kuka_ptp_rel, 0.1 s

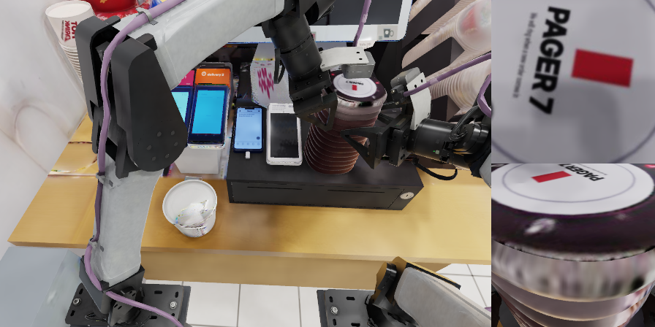R joints -26 57 37 -26 -63 -41, 274 -196 229, 67 67 -33, 70 -72 -3, 89. L joints -41 122 128 -79 24 47, 305 -127 238, -6 -49 -87, -100 5 4, 89. Camera -83 -1 561, 62 4 -79, 3 -100 -2

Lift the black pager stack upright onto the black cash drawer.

R: PTP_REL {A1 -0.56, A2 -1.44, A3 -0.62, A4 -0.49, A5 0.29, A6 0.66}
R: GRIP(89.6)
L: PTP_REL {A1 0.58, A2 -0.69, A3 -0.51, A4 -0.41, A5 0.05, A6 0.43}
L: GRIP(89.6)
